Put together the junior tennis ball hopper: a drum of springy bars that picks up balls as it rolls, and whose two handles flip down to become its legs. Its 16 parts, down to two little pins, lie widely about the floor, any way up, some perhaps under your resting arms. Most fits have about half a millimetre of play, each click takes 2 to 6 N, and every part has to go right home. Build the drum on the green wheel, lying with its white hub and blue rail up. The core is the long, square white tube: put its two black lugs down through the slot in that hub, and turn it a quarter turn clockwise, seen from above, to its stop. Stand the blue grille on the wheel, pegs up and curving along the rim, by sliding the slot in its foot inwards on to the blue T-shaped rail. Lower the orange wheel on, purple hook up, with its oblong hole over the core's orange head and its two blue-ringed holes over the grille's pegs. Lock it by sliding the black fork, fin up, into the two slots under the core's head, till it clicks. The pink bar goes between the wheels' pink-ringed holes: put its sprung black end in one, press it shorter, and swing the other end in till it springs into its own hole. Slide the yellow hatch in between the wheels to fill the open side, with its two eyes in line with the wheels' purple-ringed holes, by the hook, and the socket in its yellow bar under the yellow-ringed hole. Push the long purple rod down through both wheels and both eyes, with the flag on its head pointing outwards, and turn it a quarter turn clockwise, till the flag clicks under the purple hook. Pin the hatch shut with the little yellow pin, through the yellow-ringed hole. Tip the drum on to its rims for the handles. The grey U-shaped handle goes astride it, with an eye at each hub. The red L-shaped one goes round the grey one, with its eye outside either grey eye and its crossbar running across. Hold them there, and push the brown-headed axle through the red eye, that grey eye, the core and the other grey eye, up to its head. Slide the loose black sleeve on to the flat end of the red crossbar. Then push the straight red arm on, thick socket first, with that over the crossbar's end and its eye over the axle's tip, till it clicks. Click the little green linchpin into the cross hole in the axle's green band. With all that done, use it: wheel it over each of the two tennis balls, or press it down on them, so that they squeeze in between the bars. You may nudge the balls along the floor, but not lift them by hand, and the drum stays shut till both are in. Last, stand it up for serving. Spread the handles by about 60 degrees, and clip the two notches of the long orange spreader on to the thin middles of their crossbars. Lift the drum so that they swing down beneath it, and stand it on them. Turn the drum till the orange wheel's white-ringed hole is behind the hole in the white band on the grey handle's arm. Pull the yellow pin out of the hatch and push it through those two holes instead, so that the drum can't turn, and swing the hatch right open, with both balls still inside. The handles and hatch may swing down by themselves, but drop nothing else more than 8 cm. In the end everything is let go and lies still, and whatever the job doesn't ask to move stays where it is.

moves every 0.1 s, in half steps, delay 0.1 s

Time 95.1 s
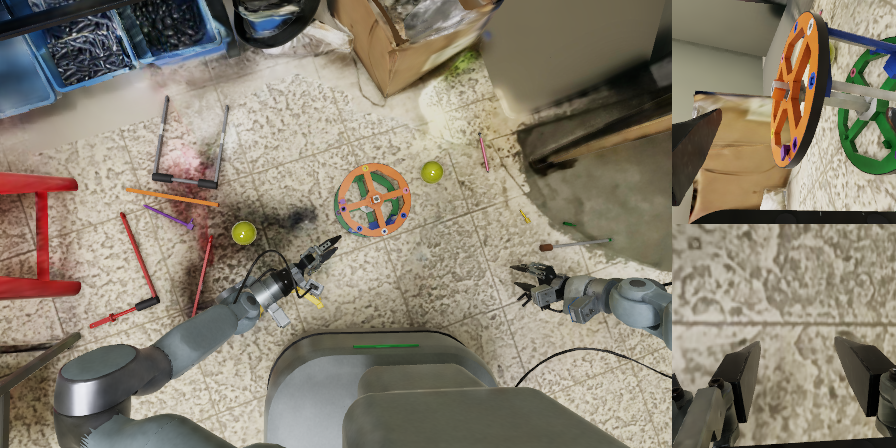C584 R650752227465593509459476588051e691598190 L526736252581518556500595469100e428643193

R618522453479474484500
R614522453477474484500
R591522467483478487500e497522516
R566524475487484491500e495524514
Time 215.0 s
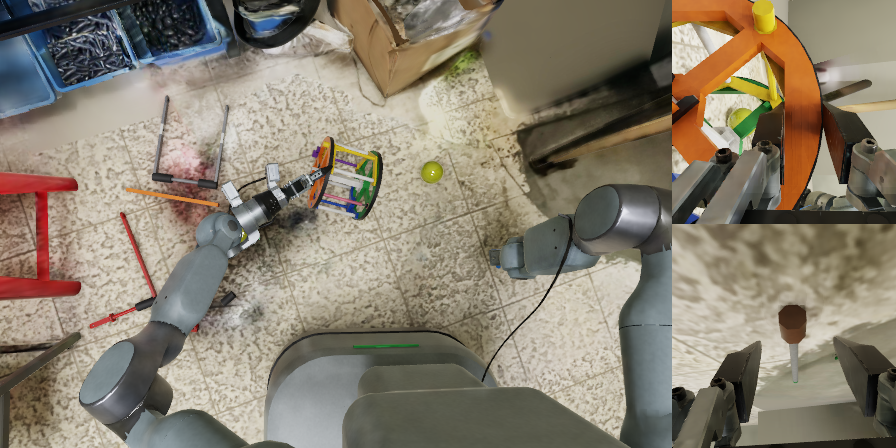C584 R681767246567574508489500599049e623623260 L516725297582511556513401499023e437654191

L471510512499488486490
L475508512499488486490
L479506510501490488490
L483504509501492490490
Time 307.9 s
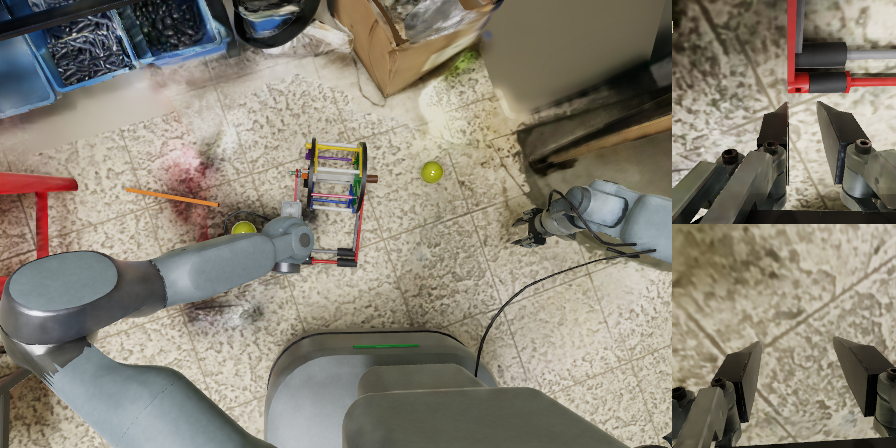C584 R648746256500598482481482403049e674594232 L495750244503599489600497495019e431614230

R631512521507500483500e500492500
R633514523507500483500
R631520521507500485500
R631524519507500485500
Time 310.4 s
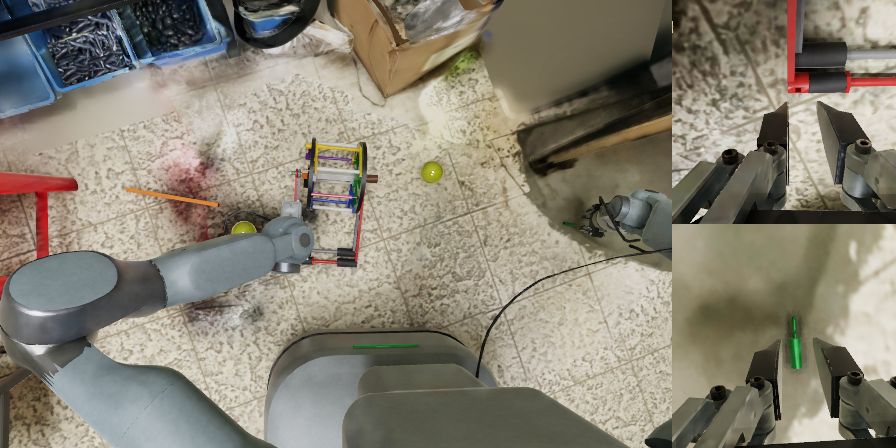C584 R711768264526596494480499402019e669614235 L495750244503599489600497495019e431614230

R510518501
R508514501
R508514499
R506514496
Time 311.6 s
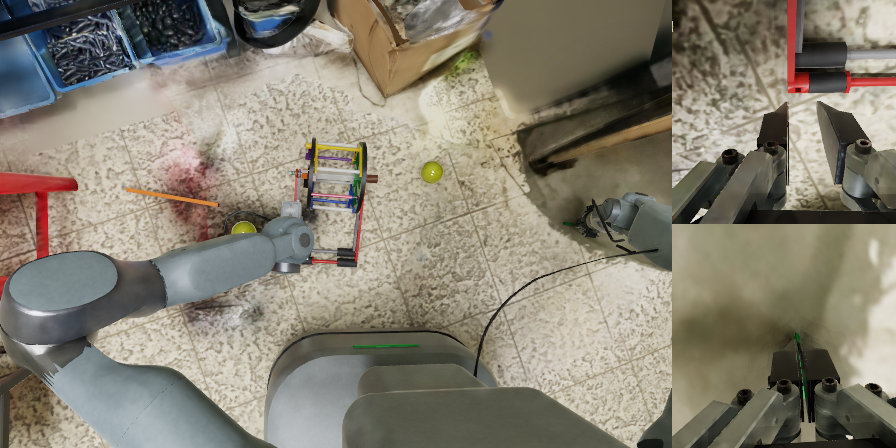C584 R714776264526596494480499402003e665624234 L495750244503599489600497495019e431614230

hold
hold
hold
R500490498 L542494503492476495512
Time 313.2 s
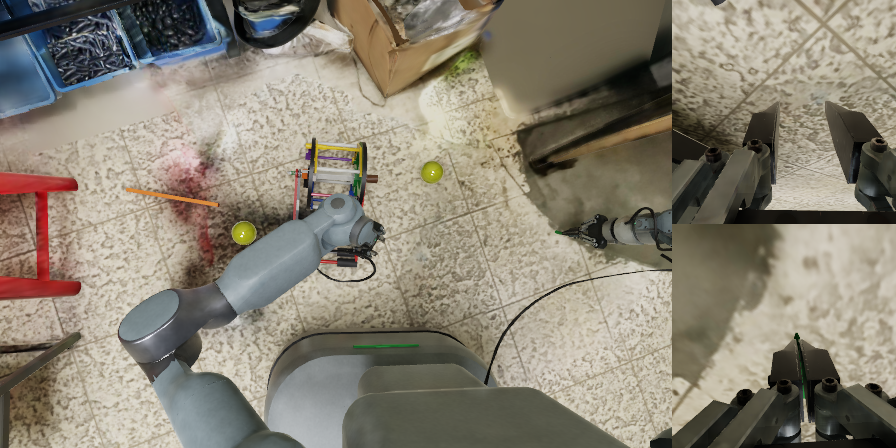C584 R689761257471596496486491401003e677613225 L555743247547586482543496590030e448657210

R372500476505504533498 L572504502489466491500
R369500477505504533498 L544516500494484496500e549544460
R370500475506504531498 L524524496e547540462
R369500479506506529498 L516524495
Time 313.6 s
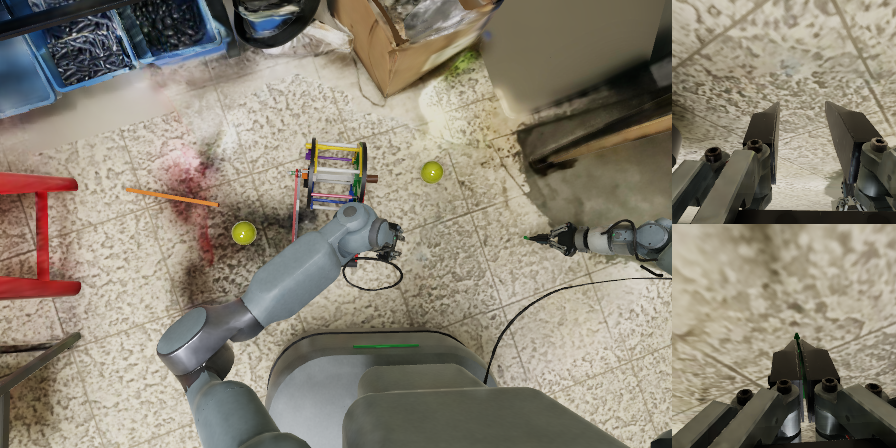C584 R659761253448585502485493401003e678615222 L568745247554583486525500597030e459668201

R369500479506506527498e506518478 L514520497
R369500479506504525498e506522476 L508512501e528520476
R369498483506506523498 L504504500e531522468
R369500483506506521498 L504500500
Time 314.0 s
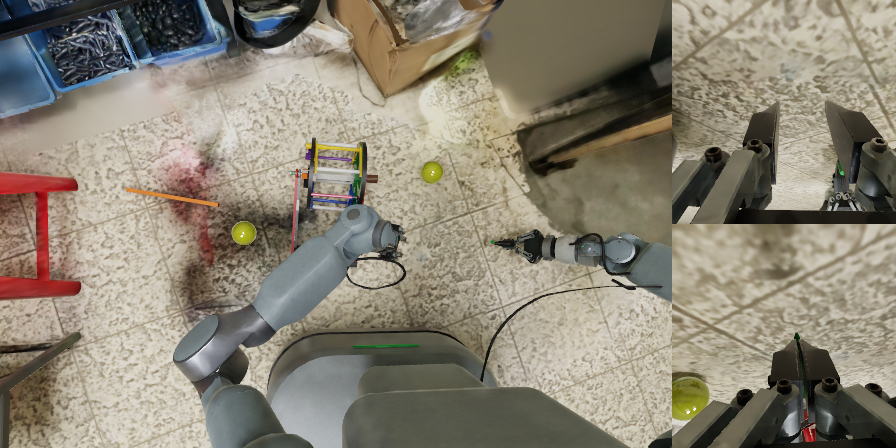C584 R636762250435576508482495402003e678618219 L569747247554583486525500597030e463672197

R367500481504504520498
R367500481505502518498 Le522514478
R371502484507502515498e491538489 Le526516474
R369502483505504514498e489542485 L506498498
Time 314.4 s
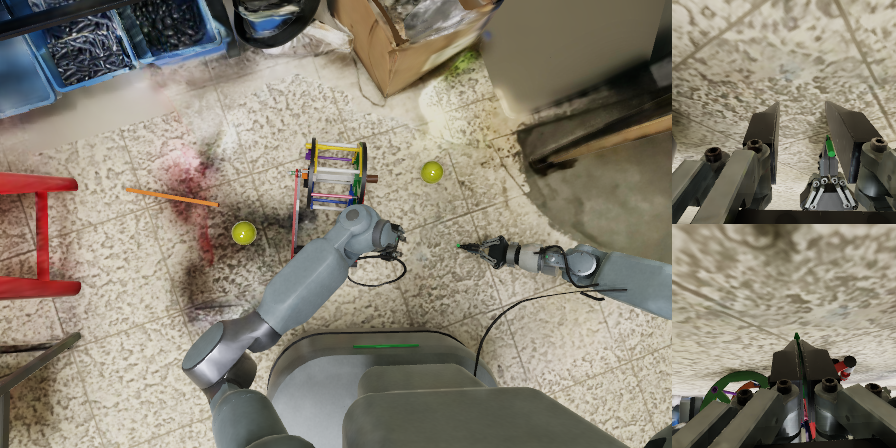C584 R610763247426566513480497402003e675625221 L570747247554583486524500597030e466674194

R369500487505506514498
R367500487505504514498
R369502485505502514498
R425502488503500508498 Le515508483
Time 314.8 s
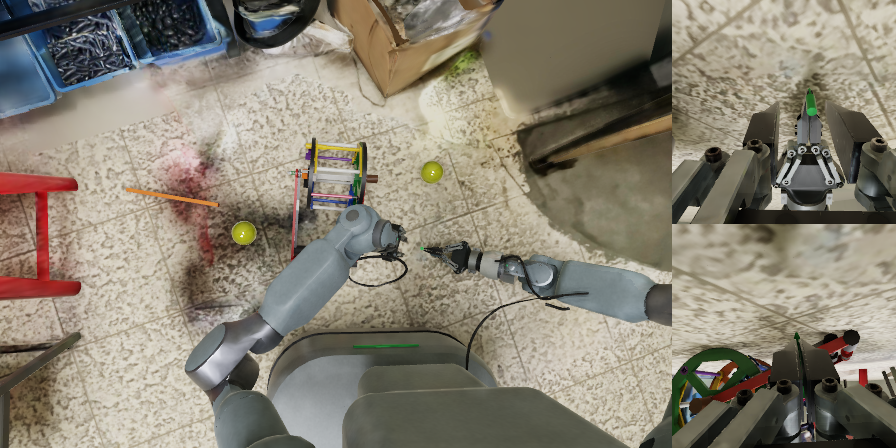C584 R580764245420557520476499403003e670634220 L570747247554583486524500597030e468675193

R478500494e499512488 Le515508485
R508502503e509502487
R506500502
hold
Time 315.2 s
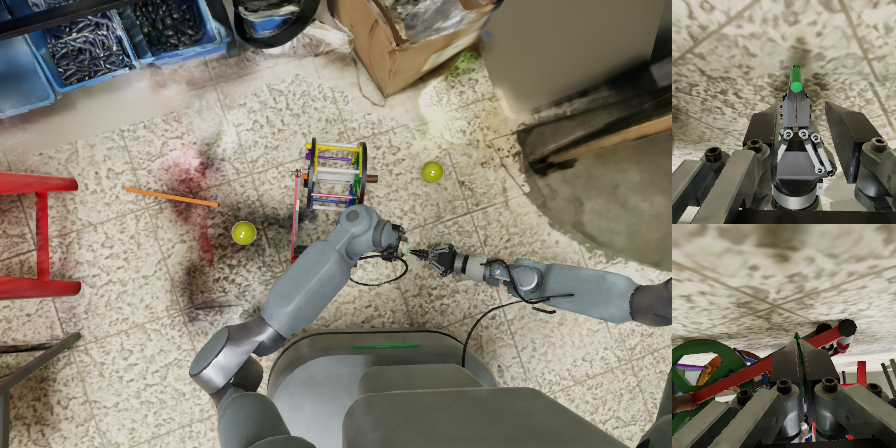C584 R576763244419556520476499403003e669637220 L570747247554583486524500597030e469676191

hold
hold
hold
hold
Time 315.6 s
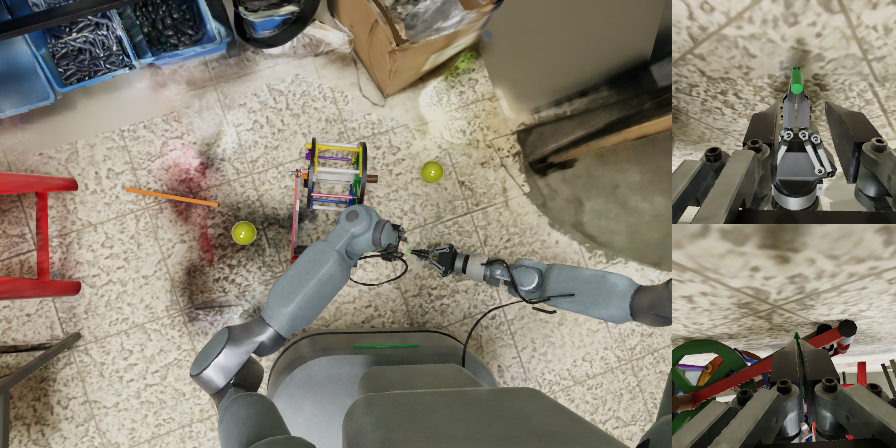C584 R577763244420556520476499403003e669637220 L570747247554583486524500597030e469676191

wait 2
L506512496500500500492
L515526493500498498492
L517532491502498498494
L513532489
L511520493500500498500
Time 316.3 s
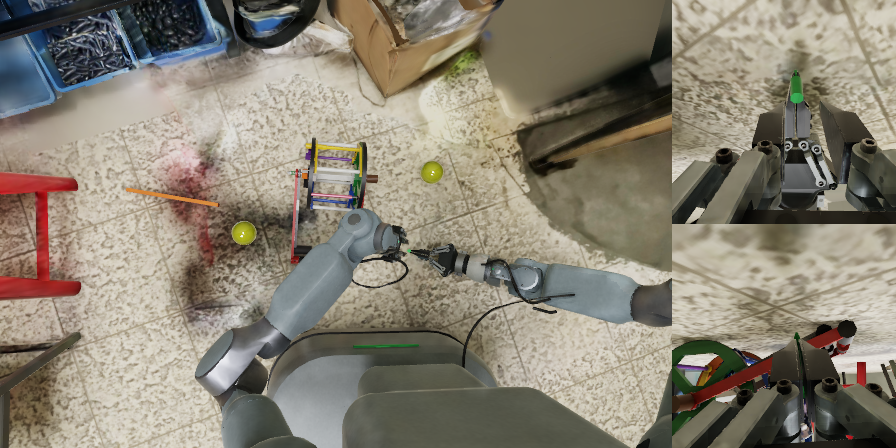C584 R577763244420556520476499403003e669637220 L572752246555583488523499597022e471677189

L510516495e515506489
L508516495e517506491
L508512495
L506512500
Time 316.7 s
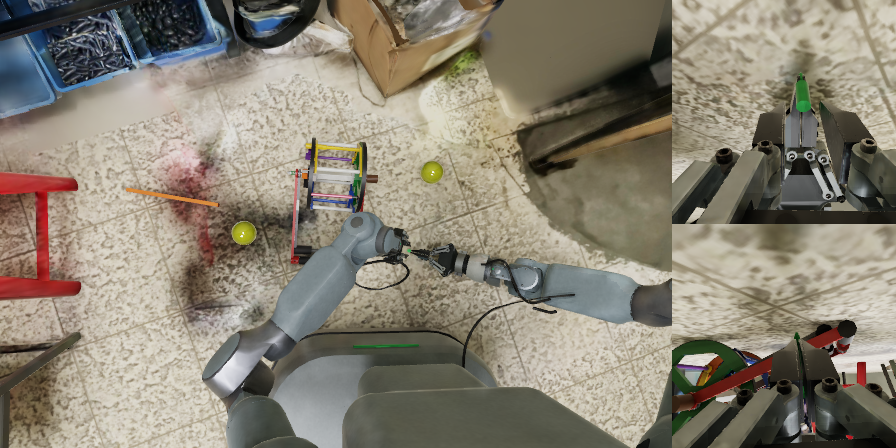C584 R577763244420556520476499403003e669637220 L574755245556582488523499597022e474678188

L508512501
L508514499
L506510498
L504504498
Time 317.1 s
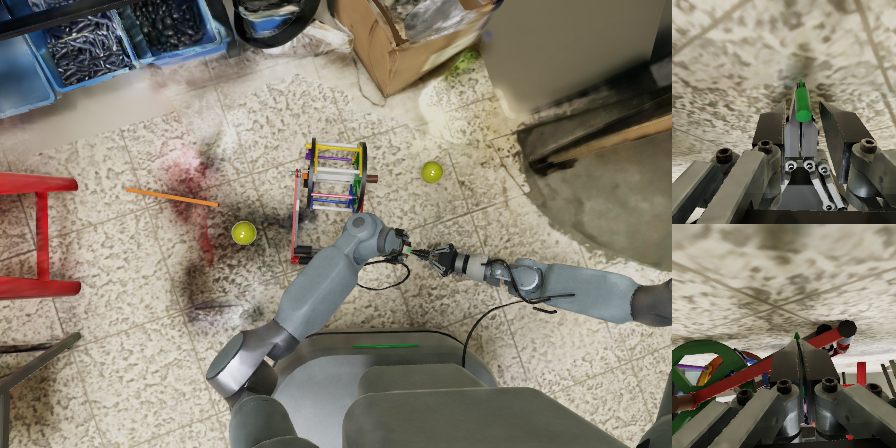C584 R577763244420556520476499403003e669637220 L576758245556582488523499597022e475678188

hold
L502502500500500500478
L502502500500500500478
L500502500500500500488
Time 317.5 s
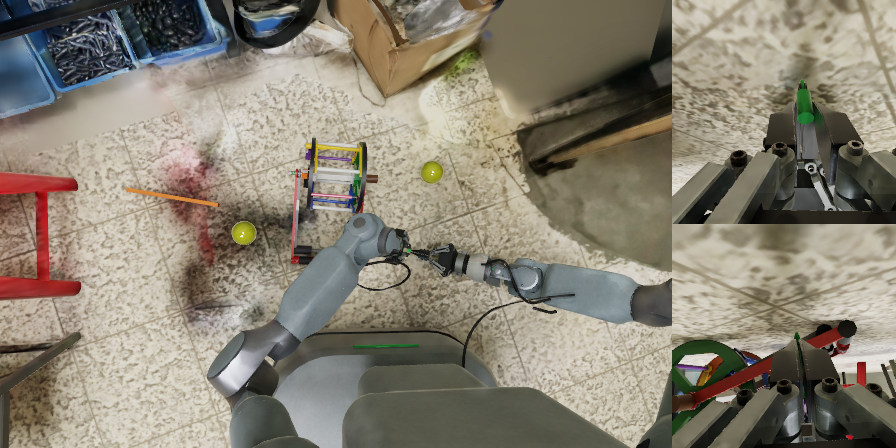C584 R577763244420556519476499403003e669637220 L576758244556582488523499597011e476678188

L500500500500500500493
L500500500500500500493
L500500500500500500493
R500500500500500500514
R500500500500500500512
R500500500500500500509
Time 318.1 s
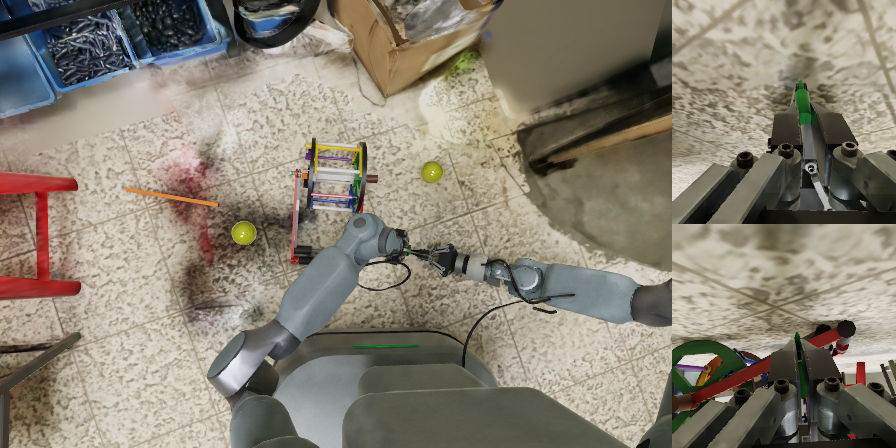C584 R577763244420556519476499403008e669637220 L576758244556582488523499597009e476678188

hold
hold
hold
hold
R510494497500500500526
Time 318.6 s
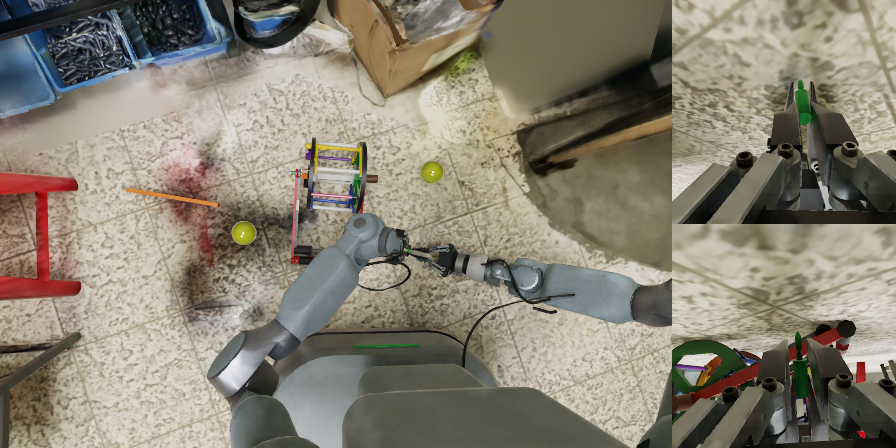C584 R577763244420556519476499403013e669637219 L576758244556582488523499597009e476678188

R518488495500500500526
R525484494500500500518
R523482490498500500505e524486470
R513490491e518494473
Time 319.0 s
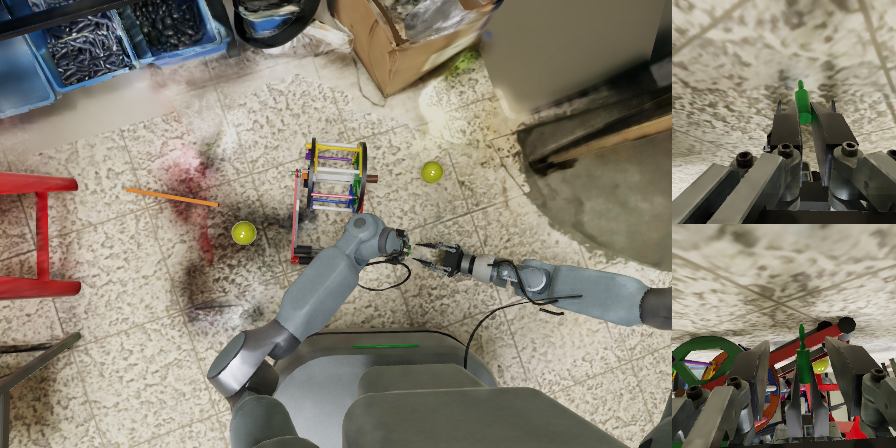C584 R582760243420556519476499403039e672634218 L576758244556582488523499597009e476678188

R502496496
R496500496
R498502496
R498502496
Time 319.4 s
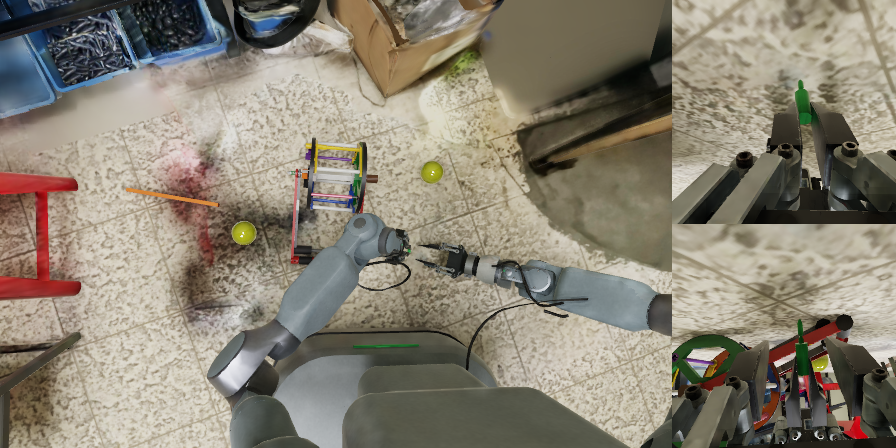C584 R582760243420556520476499403039e673633216 L576758244556582488523499597009e475678188

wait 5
R478486544504494494500 L459472511502500502492
R457472587507490491500 L418442521502498504492
R438452617511488491500 L399428530504496504492
R441454612511488491500 L408426527504498504492
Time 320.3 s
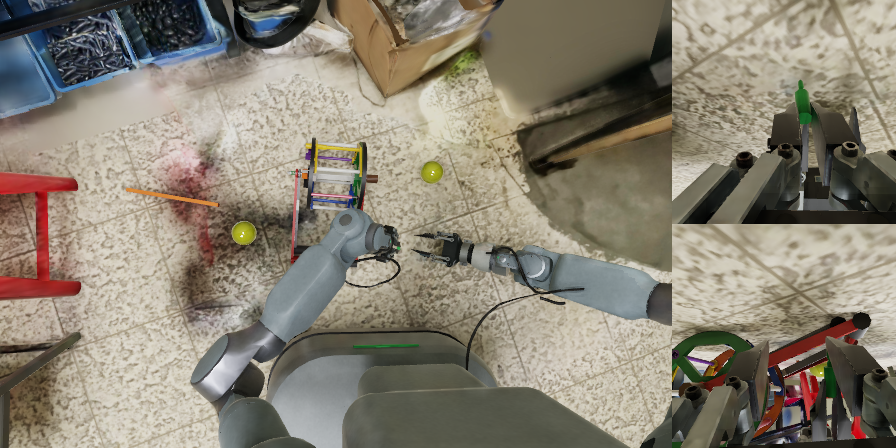C584 R577758253422561517481503402039e671632220 L565751247554583489522499598009e468675187

R443456610509490491500 L406428523502498504492
R445458610509490489500 L406426526504496504492e445472488
R447458612509490487500 L403432532504496504492e449470490
R447460612509492487500 L407440531504496504492
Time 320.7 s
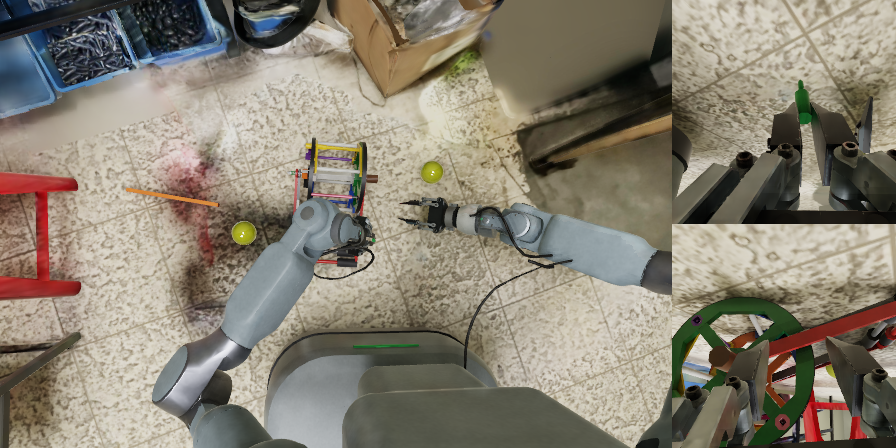C584 R566750275427566514490509401039e665628231 L545736252552585491520499598009e455669186

R452468592507494491500 L399450538503494508492
R462480573505496492500 L398450544505494508492
R479500540 L398458550505494508492
R485508517 L400466550505494508492
